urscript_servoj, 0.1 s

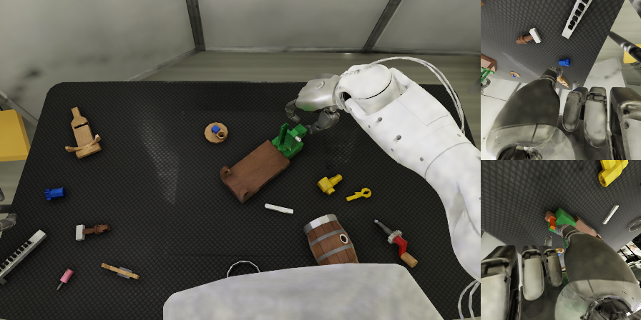R joints 86 -18 -15 37 -111 6 33, 607 -95 80, -2 8 -100, -78 -62 -3, 22, tips -39 -82 197, -36 -107 196, -18 -77 99, 1 -78 93, 19 -85 82. L joints 85 -101 -21 99 -85 -5 -15, 371 544 119, 24 -10 -96, 73 67 11, 40, tips -49 74 198, -48 122 199, -21 74 101, -1 77 95, 18 83 84. Camera 176 52 786, 42 0 -91, 1 -100 0
servoj([1.5082, -0.3113, -0.2607, 0.6521, -1.9329, 0.1055, 0.5839]) # right
rq_move(197) # right
set_thumb([-0.039, -0.082, 0.197]) # right
set_index([-0.036, -0.107, 0.196]) # right
set_middle([-0.018, -0.077, 0.099]) # right
set_ring([0.001, -0.078, 0.093]) # right
set_little([0.019, -0.085, 0.082]) # right
servoj([1.4865, -1.7708, -0.3646, 1.7320, -1.4779, -0.0839, -0.2586]) # left
rq_move(150) # left
set_thumb([-0.049, 0.074, 0.198]) # left
set_index([-0.048, 0.122, 0.199]) # left
set_middle([-0.021, 0.074, 0.101]) # left
set_ring([-0.001, 0.077, 0.095]) # left
set_little([0.018, 0.083, 0.084]) # left

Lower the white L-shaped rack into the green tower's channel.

rq_move(191) # right
set_index([-0.035, -0.107, 0.196]) # right
servoj([1.5837, -1.8826, -0.5201, 1.7791, -1.4628, -0.1245, -0.3115]) # left
rq_move(142) # left
set_thumb([-0.049, 0.075, 0.198]) # left
